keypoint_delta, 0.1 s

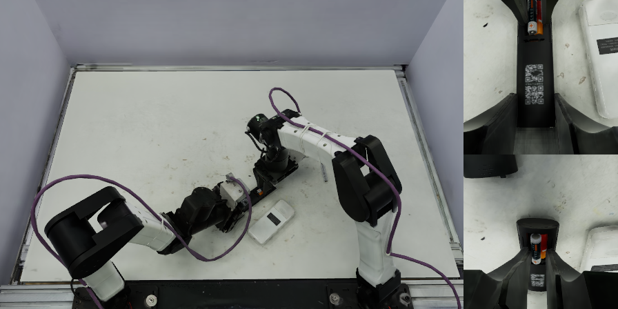R 91 920 449, 6 100 -2, 61 -5 -79, 15. L 11 928 388, 70 46 54, 61 0 -79, 40. Camera 947, 0 86 51, 100 0 0

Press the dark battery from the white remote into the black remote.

R500485509503499498485502521 L489513492478520510502520478
